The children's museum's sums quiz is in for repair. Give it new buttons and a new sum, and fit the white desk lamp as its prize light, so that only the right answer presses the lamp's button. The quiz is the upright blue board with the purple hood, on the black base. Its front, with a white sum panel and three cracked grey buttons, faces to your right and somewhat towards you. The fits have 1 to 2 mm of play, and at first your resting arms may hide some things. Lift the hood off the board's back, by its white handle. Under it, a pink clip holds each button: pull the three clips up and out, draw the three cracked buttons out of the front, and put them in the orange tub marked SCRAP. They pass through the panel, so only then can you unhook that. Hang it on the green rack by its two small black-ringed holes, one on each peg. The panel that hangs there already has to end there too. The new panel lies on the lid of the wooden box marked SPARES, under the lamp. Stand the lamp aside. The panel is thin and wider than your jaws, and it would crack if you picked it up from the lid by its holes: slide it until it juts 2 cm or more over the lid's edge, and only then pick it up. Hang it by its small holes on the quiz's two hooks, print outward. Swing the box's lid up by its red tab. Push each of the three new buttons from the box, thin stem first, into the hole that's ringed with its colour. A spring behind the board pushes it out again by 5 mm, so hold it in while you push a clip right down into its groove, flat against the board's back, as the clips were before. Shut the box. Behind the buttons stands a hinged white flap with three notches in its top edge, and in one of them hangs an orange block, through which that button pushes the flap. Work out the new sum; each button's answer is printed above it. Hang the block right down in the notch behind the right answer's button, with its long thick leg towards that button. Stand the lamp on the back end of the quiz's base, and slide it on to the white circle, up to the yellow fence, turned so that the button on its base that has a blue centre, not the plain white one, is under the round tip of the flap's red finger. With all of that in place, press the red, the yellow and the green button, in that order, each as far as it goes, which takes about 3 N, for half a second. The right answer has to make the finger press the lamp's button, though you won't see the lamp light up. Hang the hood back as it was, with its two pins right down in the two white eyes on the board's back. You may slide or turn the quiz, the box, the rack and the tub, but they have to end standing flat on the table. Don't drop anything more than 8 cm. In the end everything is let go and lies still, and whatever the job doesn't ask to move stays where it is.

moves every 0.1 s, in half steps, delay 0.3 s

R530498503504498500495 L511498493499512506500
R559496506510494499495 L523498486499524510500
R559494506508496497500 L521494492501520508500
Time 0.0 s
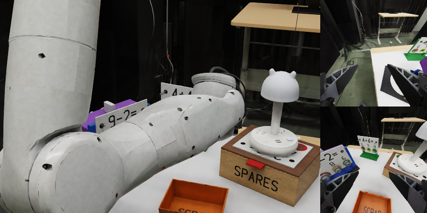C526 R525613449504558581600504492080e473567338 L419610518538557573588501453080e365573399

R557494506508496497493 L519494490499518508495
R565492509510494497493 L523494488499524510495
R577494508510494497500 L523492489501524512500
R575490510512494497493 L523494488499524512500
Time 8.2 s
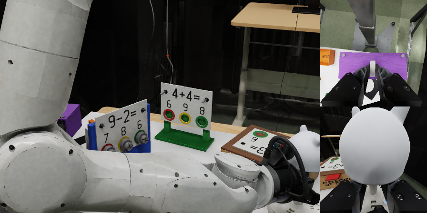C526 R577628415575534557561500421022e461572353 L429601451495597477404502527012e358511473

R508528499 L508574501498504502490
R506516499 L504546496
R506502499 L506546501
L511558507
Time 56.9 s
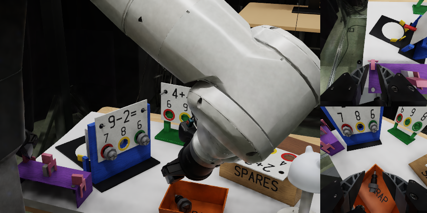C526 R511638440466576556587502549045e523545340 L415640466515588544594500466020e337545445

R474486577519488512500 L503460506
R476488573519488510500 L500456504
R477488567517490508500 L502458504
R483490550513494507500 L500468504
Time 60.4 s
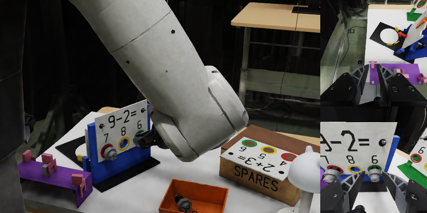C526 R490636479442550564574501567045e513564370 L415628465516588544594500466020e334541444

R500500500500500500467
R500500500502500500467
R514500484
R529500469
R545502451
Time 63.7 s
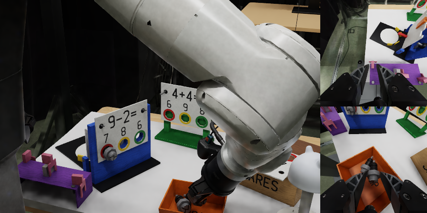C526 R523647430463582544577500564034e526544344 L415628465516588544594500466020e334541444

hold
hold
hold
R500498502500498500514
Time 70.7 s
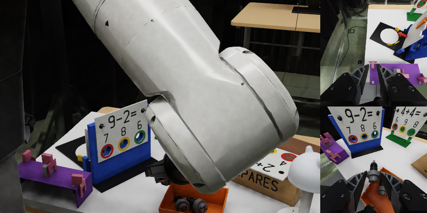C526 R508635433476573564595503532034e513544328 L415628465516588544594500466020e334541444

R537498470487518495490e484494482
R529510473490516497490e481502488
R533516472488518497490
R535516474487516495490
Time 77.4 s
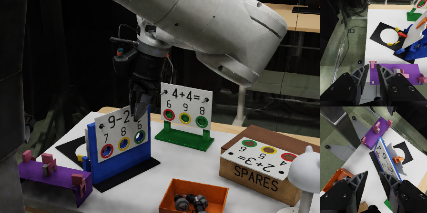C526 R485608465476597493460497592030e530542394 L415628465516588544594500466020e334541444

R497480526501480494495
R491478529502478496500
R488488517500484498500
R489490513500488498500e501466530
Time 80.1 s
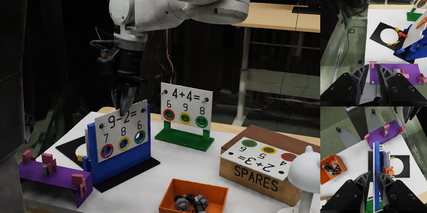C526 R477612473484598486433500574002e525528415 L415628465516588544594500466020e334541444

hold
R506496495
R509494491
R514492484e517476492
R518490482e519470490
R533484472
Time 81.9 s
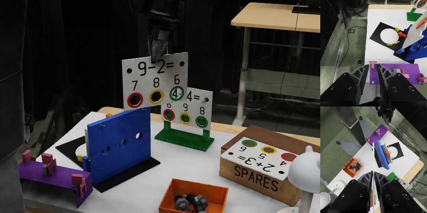C526 R501575470480598494470500595003e540506400 L415628465516588544594500466020e334541444

R525494542502522498498
R532506551500534500498
R522506536500524500498
R516520535500522500498e487490526
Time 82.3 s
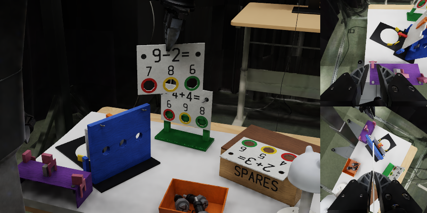C526 R509572478479598498491500600003e538502403 L415628465516588544594500466020e334541444

R519532548500530500498e480496534
R520518538500522498498
R503532530500516500498
R501556530498522500498
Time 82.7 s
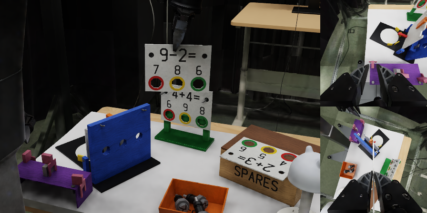C526 R515576487479598503513500599003e536503407 L415628465516588544594500466020e334541444

R499568530498524500498
R493572525498518500498
R488574517498514502498
R486576516498514502498
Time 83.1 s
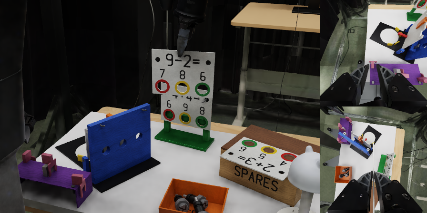C526 R516586495481598507529499596003e532507413 L415628465516588544594500466020e334541444

R489554509498510500498
R487554509496508500498
R488560515498512502498
R485562514498510502498
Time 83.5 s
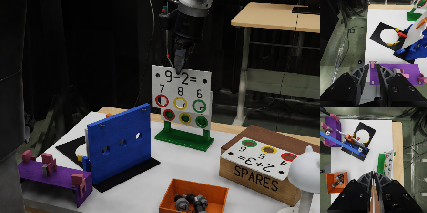C526 R515597498481598508536500593003e528513418 L415628465516588544594500466020e334541444

R487552507498508500498
R488532505
R495522511500504500498
R504518518
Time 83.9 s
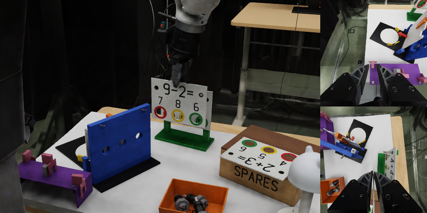C526 R514608501482598509543500590003e523518422 L415628465516588544594500466020e334541444

R502518516
R497514512500502502498
R497512508
R499512508
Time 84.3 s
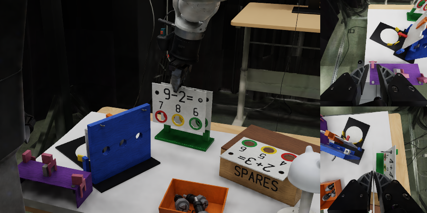C526 R515611504482598510545499589003e520521424 L415628465516588544594500466020e334541444

R499510508
R497510506498502500498
R497510506
R496508504
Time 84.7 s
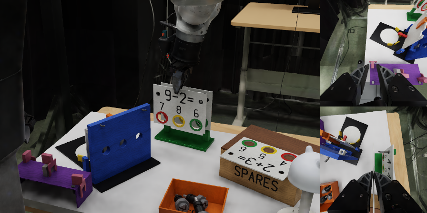C526 R515613506482598511546499589003e516522427 L415628465516588544594500466020e334541444

R496506500
R496504498
R498504496
R498502496
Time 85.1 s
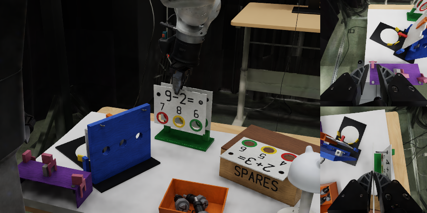C526 R515614508482598510547499589003e513523428 L415628465516588544594500466020e334541444

R498502496
R500502498
hold
R500502498
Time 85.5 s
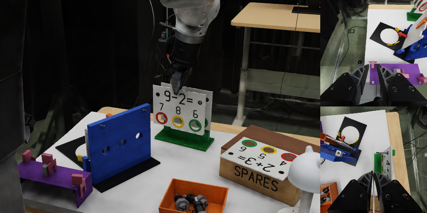C526 R515614508482598510546499589003e513524429 L415628465516588544594500466020e334541444

R498502496
R498502496
R500502498
hold
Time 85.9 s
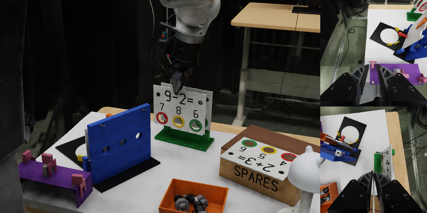C526 R515614508482598510546499589003e513524429 L415628465516588544594500466020e334541444

hold
R498502496
R498502496
hold
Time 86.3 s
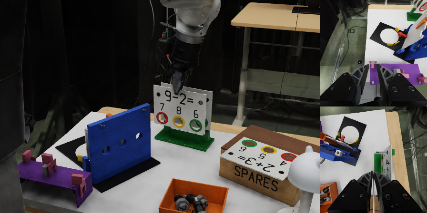C526 R515614508482598510547499589003e513524429 L415628465516588544594500466020e334541444

hold
hold
R504502504504500498498
R509502511508500497498
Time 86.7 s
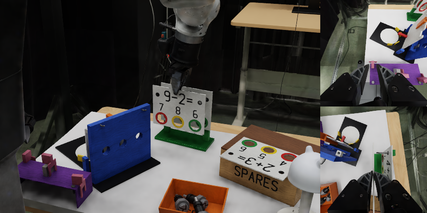C526 R515614507482598510546500589003e513524428 L415628465516588544594500466020e334541444

R511504513508500497498
R509506513506500497498
R505504512506500497498
R501504510506500497498
R503506508
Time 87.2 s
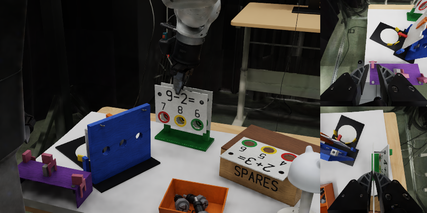C526 R517615510484598515546494588003e514524428 L415628465516588544594500466020e334541444

R507506509504500498498
R503506510
R499504506
hold
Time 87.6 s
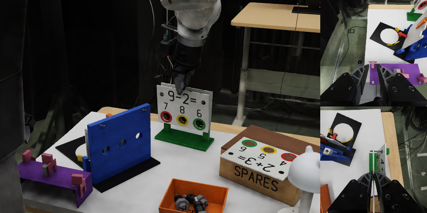C526 R518616512486597518547491588003e513525428 L415628465516588544594500466020e334541444

hold
hold
hold
R500500500502500500514
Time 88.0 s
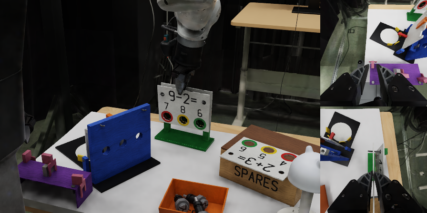C526 R518616513486597518546490588003e512525428 L415628465516588544594500466020e334541444

R500500500502500500511
R500500498500500500507
hold
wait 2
R507468491500502502500
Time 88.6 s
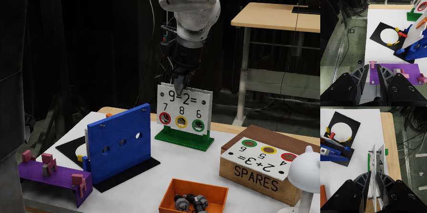C526 R518616512486597519546489588013e513525428 L415628465516588544594500466020e334541444

R512434483503504506500
R522440482510514517500
R526466477513522525500
R525492467511524527500
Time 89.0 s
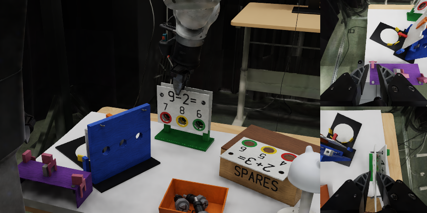C526 R517611510484597519547491588013e518523424 L415628465516588544594500466020e334541444

R518502464509524529500
R518504464509524529500
R518504466509524527500
R518502466509524527500
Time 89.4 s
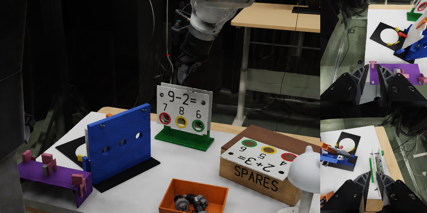C526 R519606506469590531561494579013e529522412 L415628465516588544594500466020e334541444

R516502466511524529500
R516504464511524529500e519528434
R516508462509522529500e513528436
R514510462509522529500
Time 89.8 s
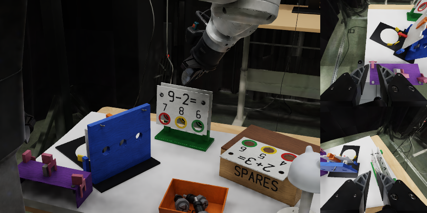C526 R521605501457578545574502567013e535526400 L415628465516588544594500466020e334541444

R514510462509524527500
R514506464509524527500
R514508462507522529500
R514508464507522529500
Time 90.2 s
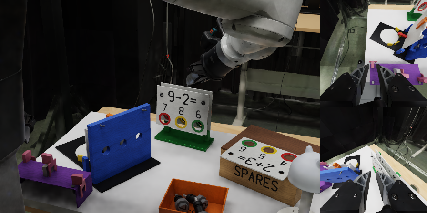C526 R523604496450564559582514555013e538530389 L415628465516588544594500466020e334541444

R512506464509522529500
R512506464509524527505
R514508464509524527505
R512508463509522529500
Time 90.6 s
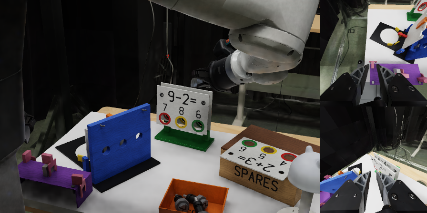C526 R525603490448547571585529544013e539533379 L415628465516588544594500466020e334541444

R510508463507522529500
R508506465507522529500
R508506465509522529500e488520463
R508508465509522527500e486522465
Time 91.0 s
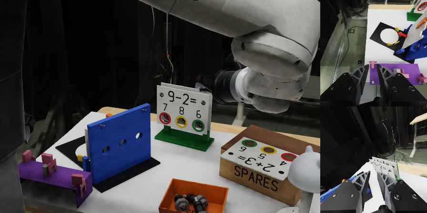C526 R527602485453530583584544532017e538535371 L415628465516588544594500466020e334541444

R504512463507520529500
R502510464509520531500
R509506467509522529500
R507510467507522529500
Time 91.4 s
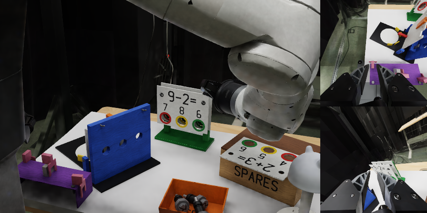C526 R530601479462514591577559523017e536538365 L415628465516588544594500466020e334541444

R505506469509522529500
R503510468509524529500
R505512467507524529500
R505514467507524527500
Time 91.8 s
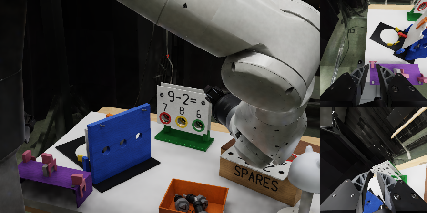C526 R532601473476499597566573517017e534541360 L415628465516588544594500466020e334541444

R505512467507526527500
R503516468505526528500
R503518468505526528500
R505518469503528528500e468524467
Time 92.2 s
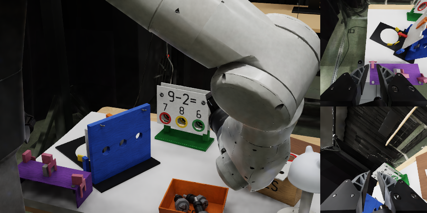C526 R535602467496490599553584511017e530545356 L415628465516588544594500466020e334541444

R505520469501528526500e468524467
R504528465499530526500
R502532466499530526500
R503530470499530524500
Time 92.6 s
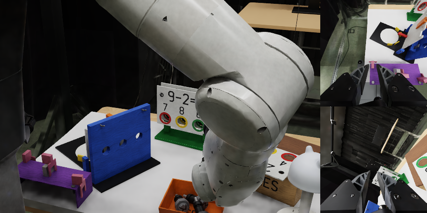C526 R537604462518487598538592505017e525549350 L415628465516588544594500466020e334541444

R505534469497532525500
R505536471492532523500
R503540474490530521500
R503540474490530519500
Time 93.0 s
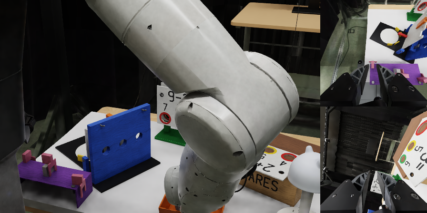C526 R539609456541494591522598497017e520553346 L415628465516588544594500466020e334541444

R503542474488532519500
R501544476486532520505
R502542478488532519505e455528493
R499524488493518513500e463520494
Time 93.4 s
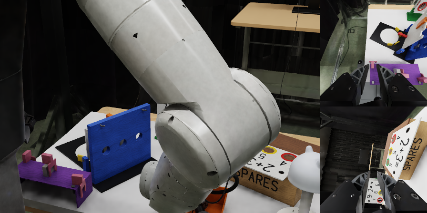C526 R541618450561508579506599486017e514556344 L415628465516588544594500466020e334541444

R497524486495516511500
R502528484491520511500
R500528486491518513500
R502512496497512508500
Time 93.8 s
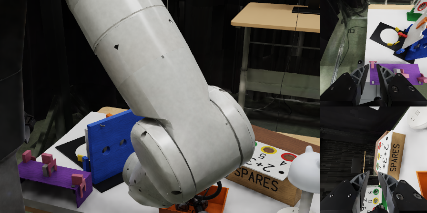C526 R542624447572519567494598479022e508560343 L415628465516588544594500466020e334541444

R504510496498510504500e476512501
R504512496497510506500e474514499
R499516490495510507500
R499512492496510504500
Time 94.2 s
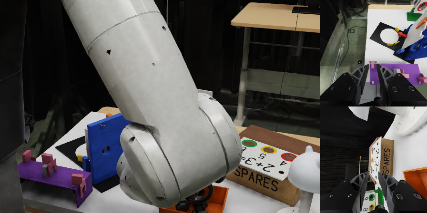C526 R543627445577525559486596476022e504562344 L415628465516588544594500466020e334541444

R499512494497508506500
R502512496497508506500
R504506498498508504500e478510500
Re480508500
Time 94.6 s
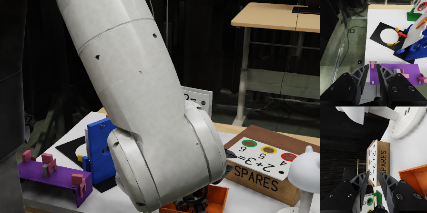C526 R542631442579531552480594474022e500565344 L415628465516588544594500466020e334541444

R496506496
R498506498
hold
hold
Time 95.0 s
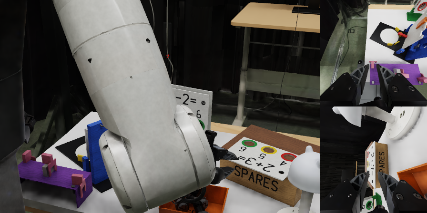C526 R543631442580532550478594474022e499565344 L415628465516588544594500466020e334541444

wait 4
R519508510
R540514520500498500500
R549512527
R549510527
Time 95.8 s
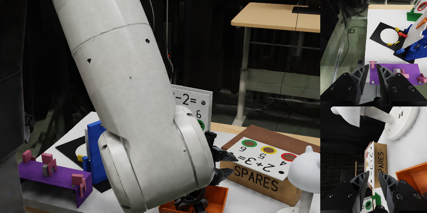C526 R544633443580533550477594474022e499566345 L415628465516588544594500466020e334541444

R532506521e490510519
R519500512e485510508
R504496504
R502486502
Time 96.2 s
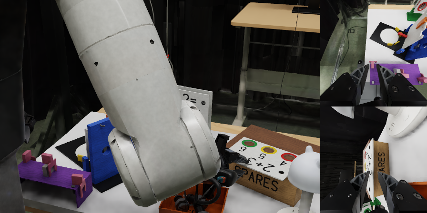C526 R553635448580532551479594474022e501567349 L415628465516588544594500466020e334541444

R504478502500500498494
R506478499498500498494
R506478499498500498491e493498487
R506476501500500498494e487500487
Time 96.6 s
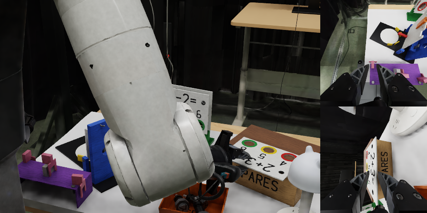C526 R553633449580533551478594474018e499567349 L415628465516588544594500466020e334541444

R500482498502502502494
R500482500
R504480500500500498491
R506478499498500498493
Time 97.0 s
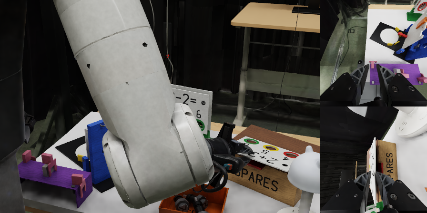C526 R554629449580533551478594474009e500567348 L415628465516588544594500466020e334541444

R504486498e489502491
R502494498e483504494
R493484493
R493462495
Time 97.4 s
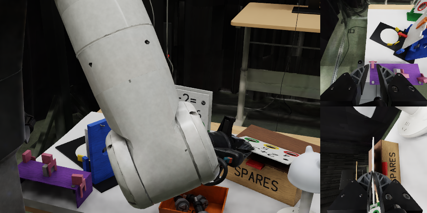C526 R555625450580533551478594473003e500566346 L415628465516588544594500466020e334541444

R497448494
R497448494e489492475
R500468496e480500482
R495494494
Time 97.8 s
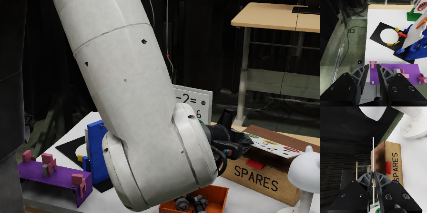C526 R553619449580534550477594474003e499565344 L415628465516588544594500466020e334541444

R498502496
hold
hold
hold
